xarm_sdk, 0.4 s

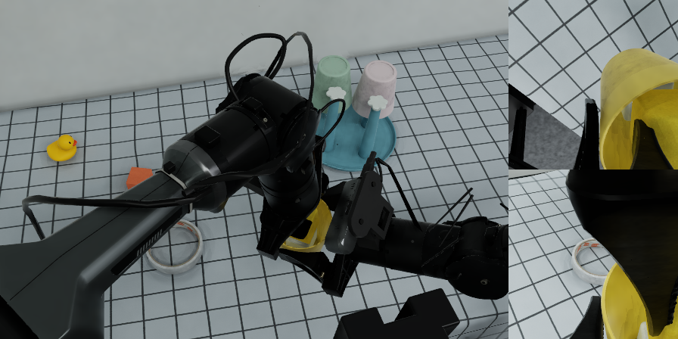R 222 -37 179, 60 69 -40, 79 -61 13, 72. L 220 -36 206, 12 -22 -97, 74 -63 24, 29. Camera -75 100 730, 58 -16 -80, -26 -97 0
right.set_servo_cartesian([222.3, -37.3, 178.5, 161.9, -65.1, 68.9])
right.set_gripper_position(616)
left.set_servo_cartesian([220.1, -35.8, 205.5, 166.3, 5.3, 48.5])
left.set_gripper_position(244)

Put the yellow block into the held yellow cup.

right.set_servo_cartesian([222.5, -37.5, 178.5, 162.0, -65.1, 68.8])
right.set_gripper_position(556)
left.set_servo_cartesian([220.9, -38.4, 188.4, 169.1, 4.7, 48.7])
left.set_gripper_position(190)
